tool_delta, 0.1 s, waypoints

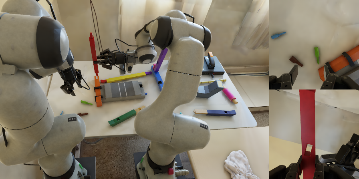R -176 717 865, -98 2 -19, 19 28 -94, 26. L -260 791 691, 18 98 1, 38 -8 92, 58. Camera 922, 5 74 67, 100 -7 0

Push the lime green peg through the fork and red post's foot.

R514498499500498504474 L509512531501497496501
